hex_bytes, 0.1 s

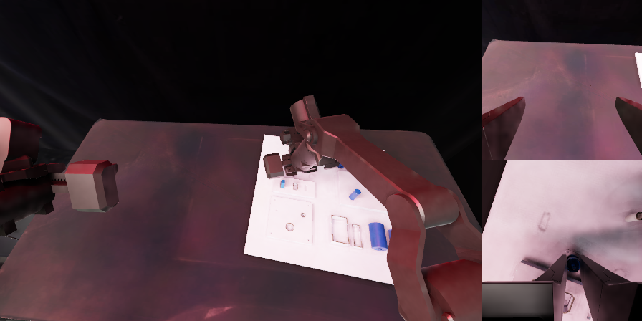R 137 511 311, -5 96 28, 98 1 18, 9. L -257 271 172, 4 66 75, 100 -1 -4, 86. Camera 545, -2 83 56, 100 3 0

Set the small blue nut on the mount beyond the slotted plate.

8038027E5800800800B6C800800800800800800000
